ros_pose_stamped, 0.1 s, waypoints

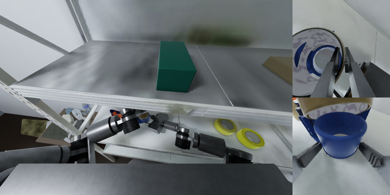R 462 -12 21, 52 70 -50, 81 -59 1, 68. L 496 0 93, 55 -32 -77, 11 -89 45, 8. Base. Camera 81 0 684, 68 0 -73, 0 -100 0
right_pose: {position: {x: 0.4619, y: -0.0122, z: 0.0206}, orientation: {x: -0.771, y: -0.392, z: -0.450, w: 0.223}}
right_gripper: {position: 0.0679}
left_pose: {position: {x: 0.4961, y: 0.0002, z: 0.0933}, orientation: {x: 0.933, y: 0.120, z: 0.271, w: 0.206}}
left_gripper: {position: 0.0079}
base: {forward: 0.0000, left: 0.0000, turn_left: 0.000}

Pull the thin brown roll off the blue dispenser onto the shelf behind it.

right_pose: {position: {x: 0.4622, y: -0.0126, z: 0.0206}, orientation: {x: -0.772, y: -0.394, z: -0.447, w: 0.223}}
right_gripper: {position: 0.0652}
left_pose: {position: {x: 0.4921, y: -0.0041, z: 0.1052}, orientation: {x: 0.939, y: 0.005, z: 0.312, w: 0.145}}
left_gripper: {position: 0.0000}
base: {forward: -0.0002, left: -0.0001, turn_left: 0.000}
